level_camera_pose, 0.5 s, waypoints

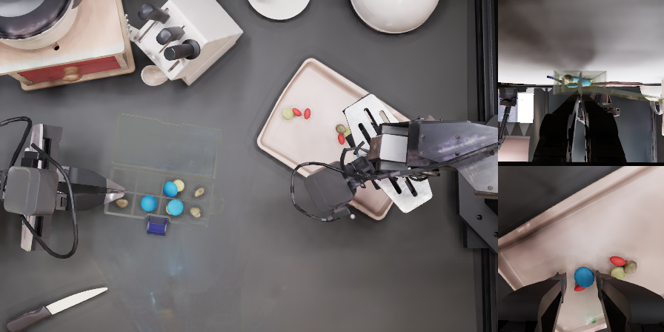R 251 685 47, 1 100 0, -51 1 86, 29. L -94 665 -3, 90 43 -8, 9 0 100, 0. Camera 702, 12 99 4, 99 -12 0
R563671262501600500449501586029 L476666249590543492509500600000

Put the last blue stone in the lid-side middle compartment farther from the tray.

R563674262502600500450501587000 L474669250588547492509501600000
